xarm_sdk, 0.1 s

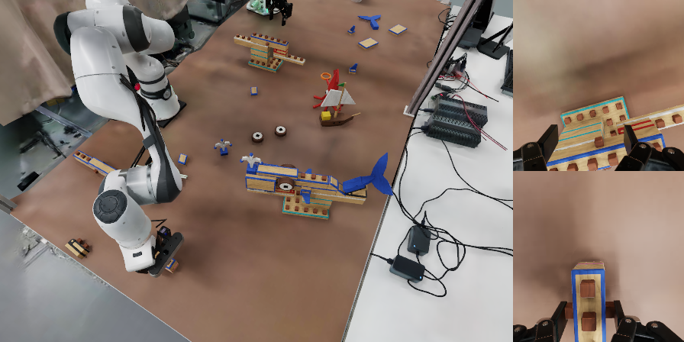R 437 -1066 36, 0 0 -100, 1 -100 0, 54. L 261 87 197, -2 0 -100, 97 -25 -2, 74. Camera 838 -1160 901, -28 50 -82, 88 48 -1
right.set_servo_cartesian([437.4, -1066.1, 35.9, -179.8, -0.3, 0.9])
right.set_gripper_position(521)
left.set_servo_cartesian([261.1, 86.5, 197.3, -178.9, 0.4, 75.5])
left.set_gripper_position(715)

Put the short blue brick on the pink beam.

right.set_gripper_position(713)
left.set_servo_cartesian([261.4, 86.7, 197.2, -178.9, 0.4, 75.4])
left.set_gripper_position(717)
